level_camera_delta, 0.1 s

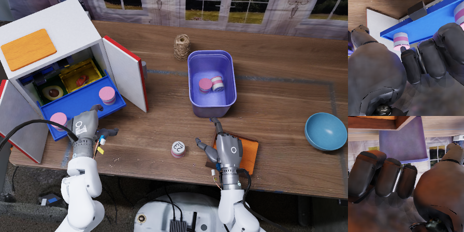R 115 1006 436, -42 57 70, -57 43 -70, 75, tips -67 -120 237, -65 -208 236, -22 -139 132, -6 -145 127, 10 -152 120. L -218 911 430, 21 90 37, -62 -17 76, 75, tips -62 127 223, -63 215 222, -24 151 121, -4 154 117, 18 153 117. Camera 1118, 0 90 45, 100 0 0

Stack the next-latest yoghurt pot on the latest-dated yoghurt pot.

R500500500500500500502t500500500i500500500r500500500 L471495497501494499503t500500500i500500500
